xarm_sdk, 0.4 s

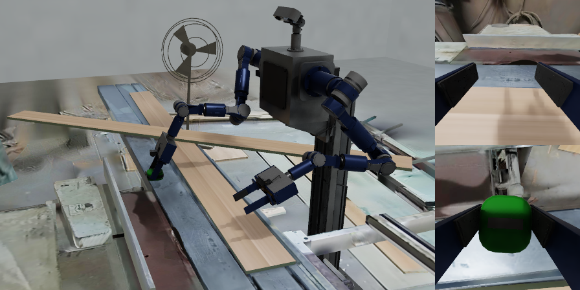R 575 -155 62, 46 -5 -89, -11 -99 0, 63. L 389 392 149, 92 -1 -39, -1 -100 2, 86. Camera 950 1673 865, -32 -88 -34, -94 35 0
right.set_servo_cartesian([575.5, -155.4, 61.6, 179.7, -27.4, -6.2])
right.set_gripper_position(619)
left.set_servo_cartesian([388.6, 391.8, 148.7, 177.3, -66.9, 2.1])
left.set_gripper_position(850)

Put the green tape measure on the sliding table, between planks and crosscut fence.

right.set_servo_cartesian([551.6, -92.0, 76.4, 179.9, -27.5, 16.7])
right.set_gripper_position(217)
left.set_servo_cartesian([388.4, 391.6, 148.8, 177.1, -67.0, 2.4])
